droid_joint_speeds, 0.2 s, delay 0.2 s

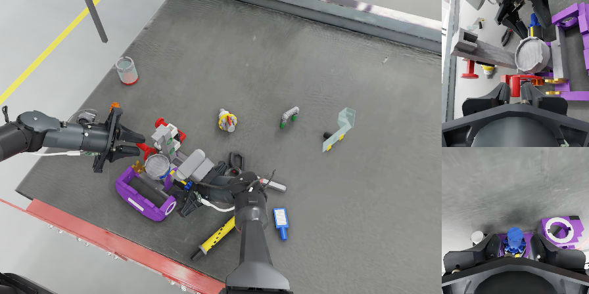R joints 19 117 -76 60 48 -94, 384 -12 35, 11 71 -70, -96 26 12, 40. L joints 3 101 -63 -70 43 -14, 415 127 105, 46 -65 -60, -67 20 -72, 14. Camera 131 -195 760, 46 17 -87, 35 -94 0

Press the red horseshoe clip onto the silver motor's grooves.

[0.01, 0.00, 0.00, 0.00, -0.01, 0.00, 1.00, 0.00, 0.00, 0.00, 0.00, 0.00, 0.00, 1.00]
